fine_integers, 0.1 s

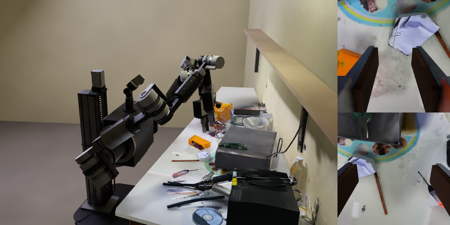R 543 -119 249, 18 1 -98, 7 -100 0, 56. L 490 21 143, 14 -14 -98, -33 -94 8, 26. Base. Head 1 43. Camera 765 -1684 866, -25 90 -34, 96 27 0
54312,-11931,24860,-31242,-1141,-2770,5573,48998,2131,14282,29775,-5016,2406,2609,0,0,0,257,7590

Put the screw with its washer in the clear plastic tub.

54318,-11928,24847,-31245,-1149,-2764,5605,40176,-2769,9342,30253,-5091,1629,2570,34,14,10,234,7572
